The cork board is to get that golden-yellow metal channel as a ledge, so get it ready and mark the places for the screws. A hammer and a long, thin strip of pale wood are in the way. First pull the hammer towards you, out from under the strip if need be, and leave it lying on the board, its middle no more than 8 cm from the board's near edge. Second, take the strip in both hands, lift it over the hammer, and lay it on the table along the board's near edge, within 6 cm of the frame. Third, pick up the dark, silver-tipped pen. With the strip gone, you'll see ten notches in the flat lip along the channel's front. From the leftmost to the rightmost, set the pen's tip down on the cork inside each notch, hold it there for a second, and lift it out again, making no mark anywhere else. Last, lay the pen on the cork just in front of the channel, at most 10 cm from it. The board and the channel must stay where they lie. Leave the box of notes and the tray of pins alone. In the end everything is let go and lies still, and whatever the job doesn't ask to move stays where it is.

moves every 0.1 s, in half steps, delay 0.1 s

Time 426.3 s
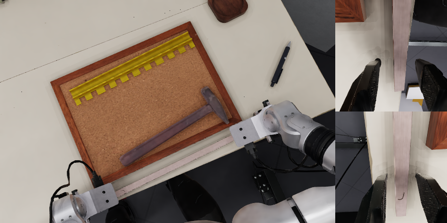C578 R557706288498600508459492591032e576631255 L450709237494600497545500411040e428653213

R492454510508522516500 L503488499
R493468517511534520500 L502486501
R495474522512536523500 L504484502
R499480523513540521500 L503484503
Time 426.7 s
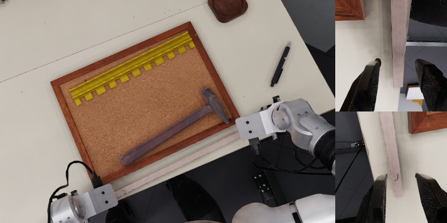C578 R557698290493599514473485595032e576625251 L450707237495600497545500411040e427652212

R505480524513542521500 L503484503
R505482524514542519500 L503484503
R505484524514542519500 L503482503
R505486524514542519500 L501480503e501508498
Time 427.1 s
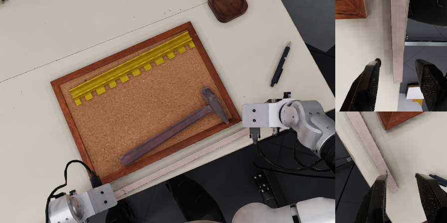C578 R558695294487596525498475597032e576623249 L450705237496600497545499411040e427651212

R507488525513542521500 L498480504e501504498
R509490525513542521500 L490482509
R508490527514542519500 L486482507
R509490525514542519500 L482482507
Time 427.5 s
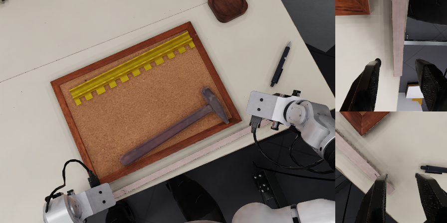C578 R560694298485592536525468592032e576622248 L450701237495600497546500411040e427650211

R509490525514544519500 L481482509
R511494526514544519500 L480484507
R511494526514542519500 L480484507
R509498525514542519500 L481484505e496470490
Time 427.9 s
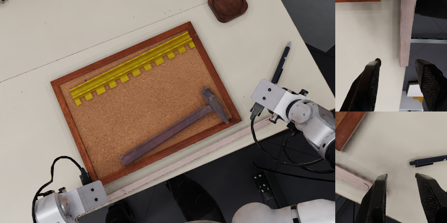C578 R562692302487587547550465579032e576622248 L446698238494600498546501411040e426648208

R507498525516542520500 L482484507e498466490
R506500526515542521500 L483484504
R508500527515542521500 L484488502495498496500
R507502529515542521500 L480484507
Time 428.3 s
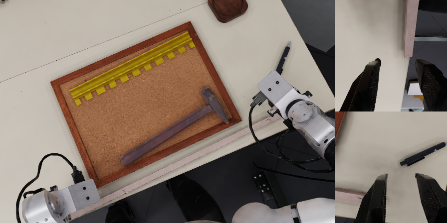C578 R564693306491582557571465561032e576623249 L442696239494600497545500411040e426643206

R508502527516542520500 L479482509
R508502527516542520500 L479482509
R508504527516542520500 L478482510e503470493
R510506528516542520500 L478482510e502468494
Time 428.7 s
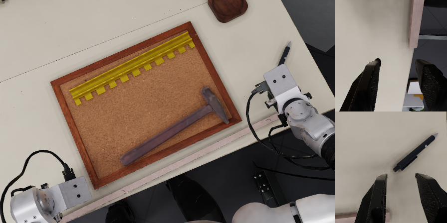C578 R565694310499576565587468539032e576626251 L438693240494600497545500411040e426640204

R510506528516542520500 L481488503
R512506529516544518500 L483492499495498496500
R513510527516544518500 L481486505
R513514525516544520500 L481486505
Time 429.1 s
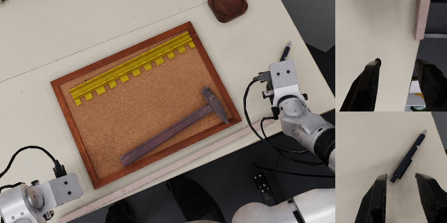C578 R566696315508570571596475514032e576630254 L435690242494600497545500411040e426636202

R517512527516544518500 L482486506
R515514526516542518500 L484486506
R507500535520540519500 L486486507
R489464556529526519500 L491488507e504482502
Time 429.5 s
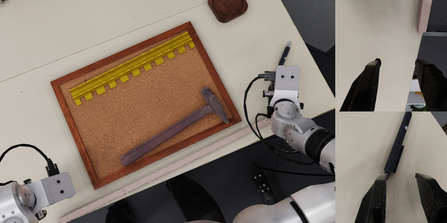C578 R571704314521570568598480491032e577637256 L432688242494600496545500411040e426635201

R494474541522522514500 L493490506e504482502
R502488527515520511500 L496498498
R502502520511522511500 L496506494495496496500
R504496521511520509500 L495498502
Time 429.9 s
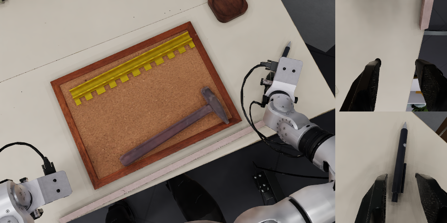C578 R570702320526564572596490474032e577644256 L431687243494600497545500411040e427633201

R505496519511520509500 L494494504
R503498519511520509500e495542496 L493492506
R501496518510514508500e499540493 L494494504
R497488516509506504500 L497496503
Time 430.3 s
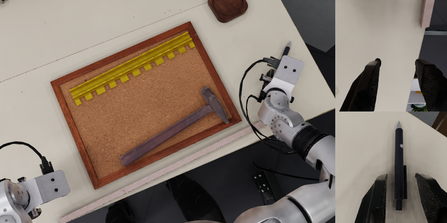C578 R571705322532563571592496462032e576650257 L430687243494600497545500411040e427633201

R500478515509500499500 L498496504
R496486509 L498496504
R495490507 L498496504
R495490507
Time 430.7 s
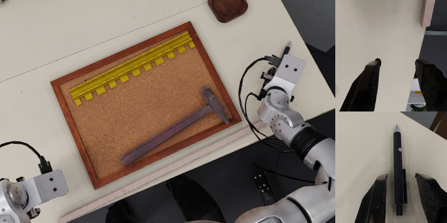C578 R571704323534562571591498459032e576653256 L429686243494600497546500411040e427633201

R496492505
R497494503
R497496503
hold
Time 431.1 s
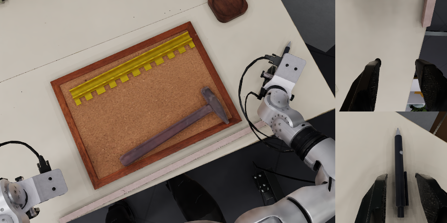C578 R571703324533561572591499459032e576653256 L429686243494600497546500411040e427632201

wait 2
R508512516
R514520528
R521528528
R522528520
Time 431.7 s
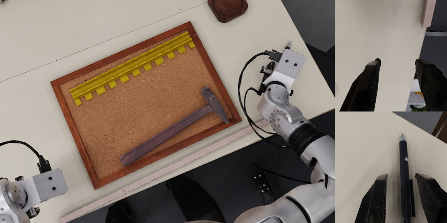C578 R571704327532560573591501460032e575655257 L429686243495600497546500411040e427632201

R517526516e483534504
R514522513e485534500
R512514512
R515508511
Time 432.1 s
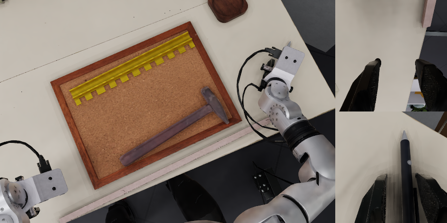C578 R572709330532561573592500460032e572660258 L429686243495600497546500411040e427632201

R509510510
R506514511
R505516509
R504514502
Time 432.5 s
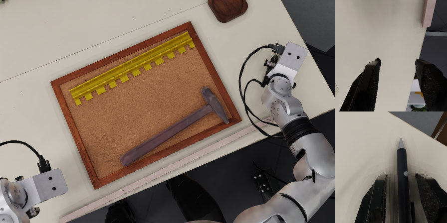C578 R575709333533560573591500459032e570661259 L429686243495600497546500411040e427632201

R501512498
R498510495
R498510495
R498510495
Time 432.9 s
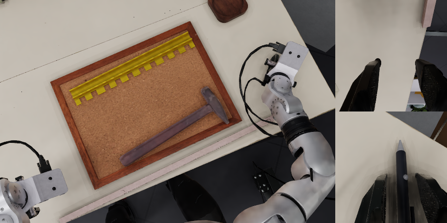C578 R576709334534559573591499459032e569661260 L429686243495600497546500411040e427632201

R498510495
R498510495
R498510495
R498510495496500500468
R497508497496500500468
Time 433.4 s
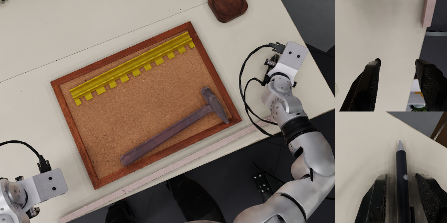C578 R576709334534559573591499459026e569661260 L429686243495600497546500411040e427632201

R493508497497498503482
R493508497497500503489
R495508496497500503489
R495508496497500503489
R493480497
R493454497497498501490
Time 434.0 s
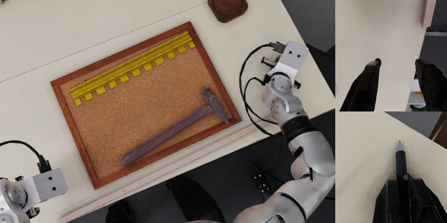C578 R576709334534560572591498458012e570661260 L429686243495600497546500411040e427632201

R471438492500486489490
R460422496507480477490
R441432495510470472490e515484489
R435442494509468469490e508490492
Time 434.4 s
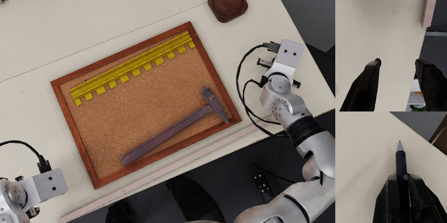C578 R570702331531560573594491468012e573656259 L429686243495600497546500411040e427632201

R438442498510468465490
R438438498512468466490
R439446496510468465490
R438450493510468465490
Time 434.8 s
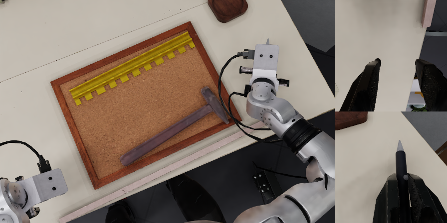C578 R560697329527555579596475485012e574655259 L429686243495600497546500411040e427632201

R438452493510466465490
R440454492510466465490
R438456491510468465490
R438458491510468465490
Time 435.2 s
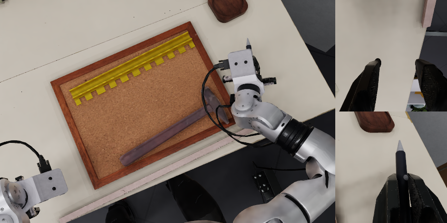C578 R548691326518549586589455507012e572653261 L429686243495600497546500411040e427632201

R438462491510468467490
R439468490508468466490
R437470489508468466490
R437470489508468466490
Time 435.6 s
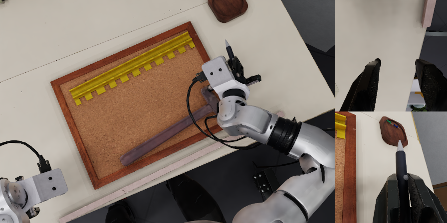C578 R536686324509545589575439524012e569652265 L429686243495600497546500411040e427632201

R439472490510468467490
R441474490510468467490
R439474490510468467490
R437476489510468467490
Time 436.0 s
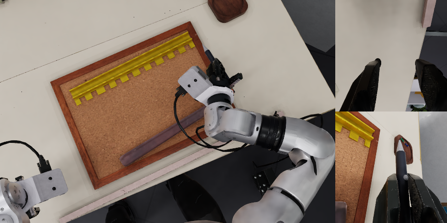C578 R525684321498543590555425537012e564652269 L429686243495600497546500411040e427632201

R439478490509468469490
R441482490507468468490
R438482491507468468490
R437484491509468469490
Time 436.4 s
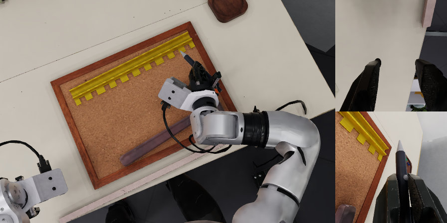C578 R514682318487543589530416545012e557651274 L429686243495600497546500411040e427632201

R438486491509468469490
R440488492509470469490
R440488492509470469490
R440492492508470471490
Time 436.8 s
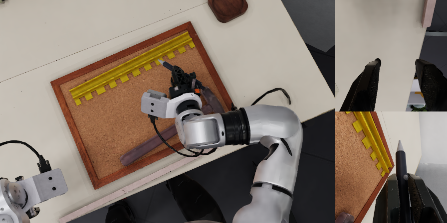C578 R502682315477546586503412548012e548648278 L429686243495600497546500411040e427632201

R440494494508468471490e447448512
R436496493508468471490e444444509
R437502491506468470490
R435508490504468471490
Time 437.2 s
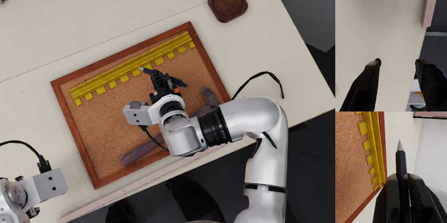C578 R493681313470549582479413544012e539642280 L429686243495600497546500411040e427632201

R436504493505468472490
R433502494507468473490
R433504494507468473490
R431504493507466473490
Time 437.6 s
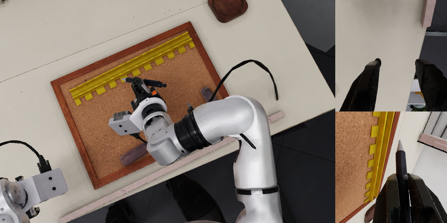C578 R481684309465556575451421536012e527634279 L429686243495600497546500411040e427632201

R431506493505466472490
R431508495505466472490
R430508496505466474490
R434506498506468476490
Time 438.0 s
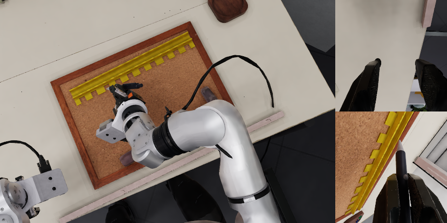C578 R470688306462563568430433524012e517630275 L429686243495600497546500411040e427632201

R451498503506476485490
R457494504507480488490
R460494503505482489490
R460492503507482490490
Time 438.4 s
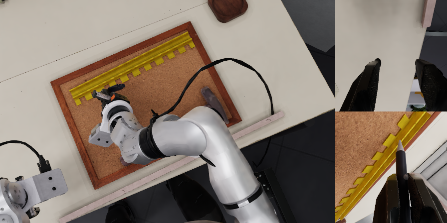C578 R464691305462568563421441515012e511629271 L429686243495600497546500411040e427632201

R465490505506484492490
R470488505507486494490
R473486508506488496490
R474486506506488496490
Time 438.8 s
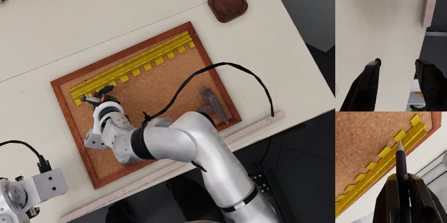C578 R459693303462571559415448508012e508630269 L429686243495600497546500411040e427632201

R474486506506488496490
R474486506506488496490
R477484508507490499490
R483482510506494500490
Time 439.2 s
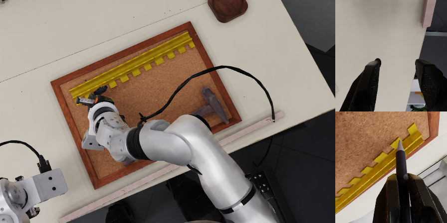C578 R456694302462572557412452503012e506631268 L429686243495600497546500411040e427632201

R489482511506496502490
R489482511506498502490
R490482509506498502490
R491482511505498504490
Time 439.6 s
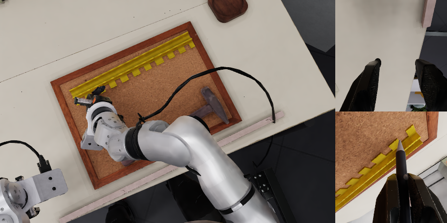C578 R455694303462573557412452502012e505631268 L429686243495600497546500411040e427632201

R492486508
R496490505
R498492504
hold
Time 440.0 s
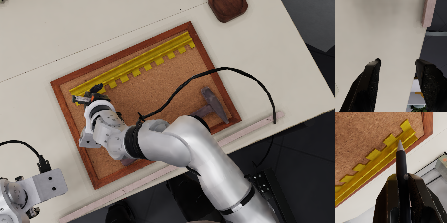C578 R454692303460571558413451500012e505631268 L429686243495600497546500411040e427632201

hold
hold
hold
R493506501
R488512503
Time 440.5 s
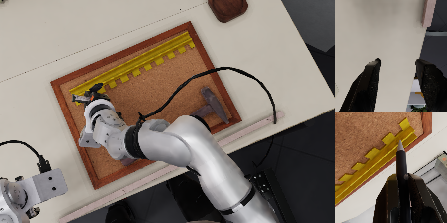C578 R454691304460571558413451500012e505631267 L429686243495600497546500411040e427632201

R490520504
R497526501
R502522501
R500518500
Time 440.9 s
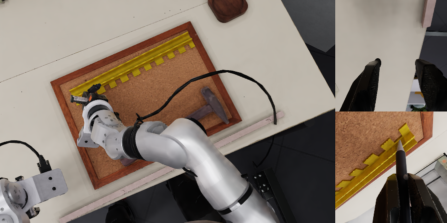C578 R452694304460571558413451500012e504633267 L429686243495600497546500411040e427632201

R500518500
R504518500
R509516499
R510514498
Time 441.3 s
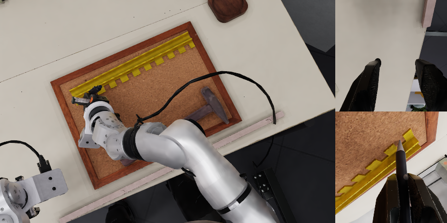C578 R452697304459570558413450499012e504636267 L429686243495600497546500411040e427632201

R508514497
R508514497
R508514497
R508514497
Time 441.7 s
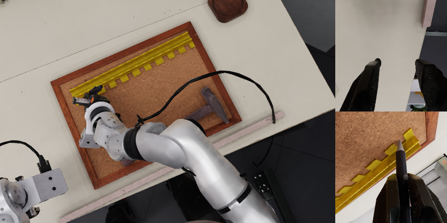C578 R452697304459569559414450499012e504636267 L429686243495600497546500411040e427632201

R508514497
R508514497
R506512496
R506512496
R506512496
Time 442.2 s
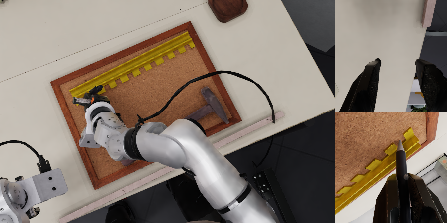C578 R452697304458569559414449499012e504636267 L429686243495600497546500411040e427632201

R506510496
R506510496
R506510496
R506510496
R501498498
R496486500
R500476500
R503468499
R513470505
R521474511
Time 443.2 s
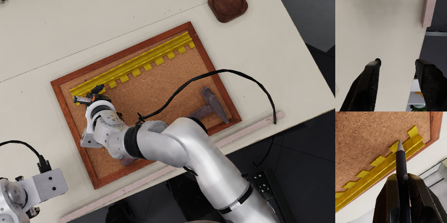C578 R455695304462573557412453501012e505634268 L429686243495600497546500411040e427632201

R522484516504498506490
R516490518505498504490
R503492512505498504490
R498496510505498504490
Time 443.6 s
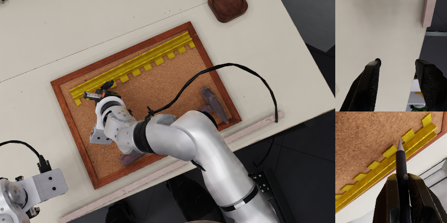C578 R460695306462573557412453502012e508631270 L429686243495600497546500411040e427632201

R492500508505496504490
R491496507506498507490
R491500505505498504490
R493506501
